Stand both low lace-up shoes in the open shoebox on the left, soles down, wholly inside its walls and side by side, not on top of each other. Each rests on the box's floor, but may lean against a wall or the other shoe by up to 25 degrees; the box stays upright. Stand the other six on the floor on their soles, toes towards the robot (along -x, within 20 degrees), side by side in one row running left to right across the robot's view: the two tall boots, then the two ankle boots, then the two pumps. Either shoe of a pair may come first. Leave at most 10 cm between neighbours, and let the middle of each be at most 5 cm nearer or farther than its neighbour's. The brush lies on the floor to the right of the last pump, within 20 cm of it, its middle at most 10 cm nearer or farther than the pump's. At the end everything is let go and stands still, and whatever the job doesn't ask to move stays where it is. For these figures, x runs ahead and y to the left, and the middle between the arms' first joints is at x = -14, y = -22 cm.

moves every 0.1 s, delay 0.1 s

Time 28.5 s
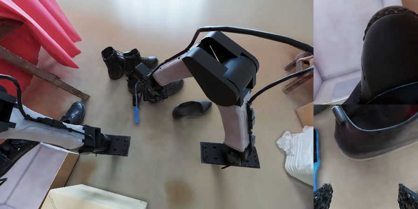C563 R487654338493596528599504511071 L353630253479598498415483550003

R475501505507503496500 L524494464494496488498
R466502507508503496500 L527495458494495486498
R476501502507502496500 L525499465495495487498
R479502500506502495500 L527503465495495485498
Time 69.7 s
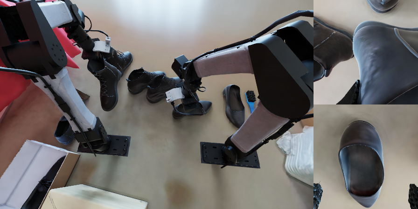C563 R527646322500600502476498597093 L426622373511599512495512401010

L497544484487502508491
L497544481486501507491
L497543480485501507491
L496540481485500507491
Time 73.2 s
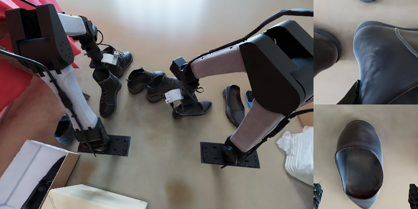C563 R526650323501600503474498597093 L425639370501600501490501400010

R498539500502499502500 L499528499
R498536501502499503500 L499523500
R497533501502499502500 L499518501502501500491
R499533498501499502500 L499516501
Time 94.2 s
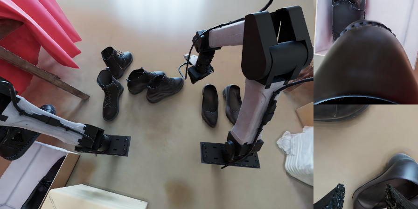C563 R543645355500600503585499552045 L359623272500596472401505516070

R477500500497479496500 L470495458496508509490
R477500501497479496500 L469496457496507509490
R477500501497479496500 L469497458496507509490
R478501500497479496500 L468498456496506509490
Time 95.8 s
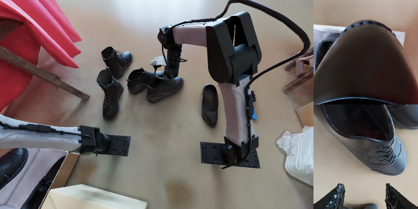C563 R510641360498600504515496599045 L343623227487593466403495522070

R469503497496469495500 L481506498499502505490
R469504496496469494500 L483506498500502505490
R473505495496471494500 L486504497500501504490
R482506492496477494500 L490500498500500504490
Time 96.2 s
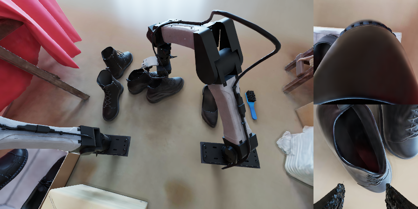C563 R499640363496600505486495599045 L341625227485593466403493524070

R486506491496481494500 L494498499
R489506491496483494500 L497498499
R488507493496485494500
R489508491496486494500
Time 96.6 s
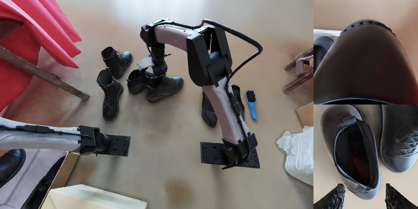C563 R494640363496600504469495595045 L338625226482592466403490524070

R493508490496489494500
R495509490496490494500
R494509491497490495500
R492510493497490495500
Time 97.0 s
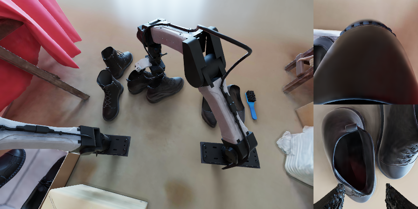C563 R491640363497600503460496592045 L338625226482592466403490524070

R493510492497491495500
R495509492497493495500
R498509490497495495500
R500508490497496495500
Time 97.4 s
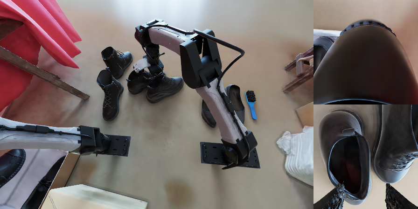C563 R489641364497600503455495589045 L338625226482592466403490524070

R500507491497497495500
R500508491497497495500
R500508491497497495500
R500507492498498496500
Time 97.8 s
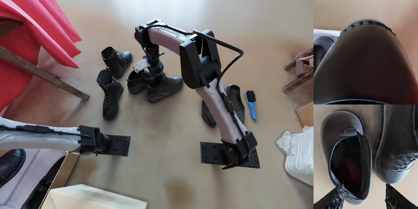C563 R489641363498600503453497588045 L338625226482592466403490524070

R501505494498499497500
R501501498
hold
hold
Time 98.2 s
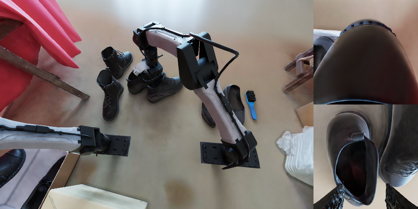C563 R489643361501600501452500588045 L338625226482592466403490524070

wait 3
L496508498499500501490
L491516496499499503490
L491525497499499503490
L493535498
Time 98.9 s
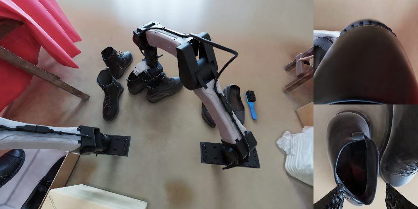C563 R489643361501600500452500588045 L337625226481592466404489524070

L498543502501500500490
L503547504
L504547506502500498490
L503545508503500499490
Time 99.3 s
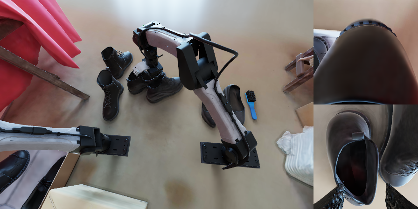C563 R489643361501600500452500588045 L336634226481592466403488523070

L502543508504501500490
L502542509505501500490
L503541509507501499490
L503541508508501498490
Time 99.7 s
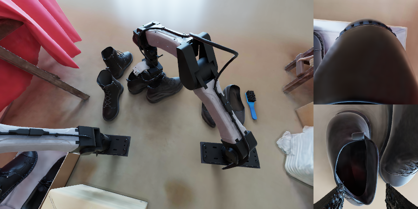C563 R489643361501600500452500588045 L336643227481593469403488523070

L505541507509502498490
L506540506509502498490
L506538503510502498490
L506537500510502498490
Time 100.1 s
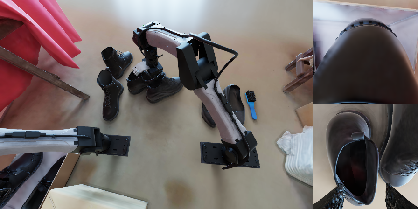C563 R489643361501600500452500588045 L336652229482595476403488523070

L506530501508502498490
L503526500507503498490
L500521500507503500490
L498520499507503500490
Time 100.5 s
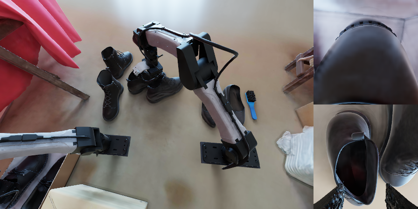C563 R489643361501600500452500588045 L338660229485597482403489521070

L501518499506503500490
L502517499505503499490
L502517500504503499490
L502517499504503499490
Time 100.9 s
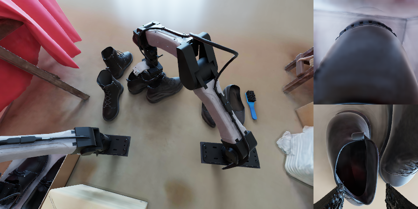C563 R489643361501600500452500588045 L337663228485598486403488521070

L503518498504503498490
L504518497504503498490
L504515498504503498490
L505512501503503498490
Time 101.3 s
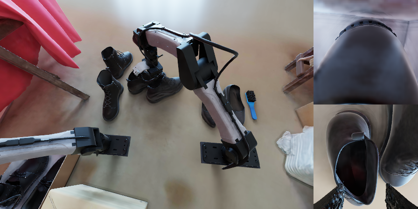C563 R489643361501600500452500588045 L337665227485598488403488521070

L505511502503503498490
L505510502503503498490
L505510502503503498490
L506510502502503498490
L506509502502502498490
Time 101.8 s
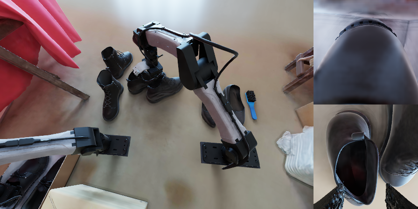C563 R489643361501600500452500588045 L336666227484598489403487522070

L506508502
L506508502
L506507502
L507507502
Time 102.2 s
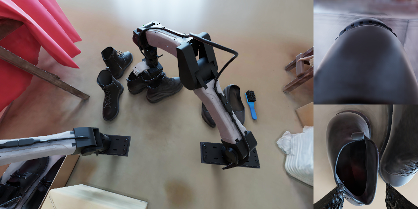C563 R489643361501600500452500588045 L336667227484598491404486522070

L506506502
L506506502
L506506502
L506506502
L506505502
R496507508502499501500 L503504501500500500514
R493514516503499503500 L500503499500500501512
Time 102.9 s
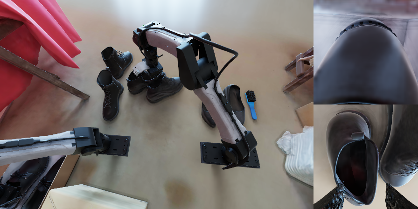C563 R489643361501600501452500588045 L336667227483598491404486523070

R493521517503499503500 L503492501500500501511
R494526513502499502500 L505476502
R498523508 L508460503
R498520507 L511446505
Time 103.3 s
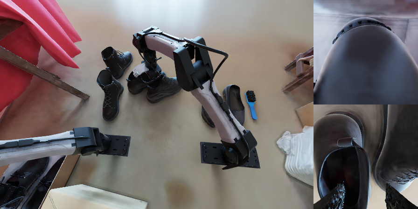C563 R487650364500600501452499587045 L335668227482598491404485524082

R499516506 L511439505
R502519502 L509433505
R504522499499499500500 L510433506
R504521499 L510438506
